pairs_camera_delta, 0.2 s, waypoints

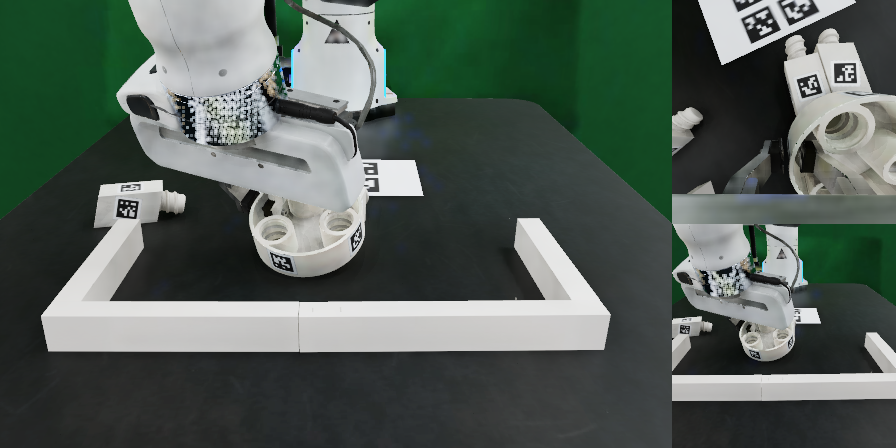R -67 -18 590, 11 65 75, 90 26 -36, 15. Camera 263, 0 -92 -40

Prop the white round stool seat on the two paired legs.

position x=+1 y=-1 z=-1 grip=+1
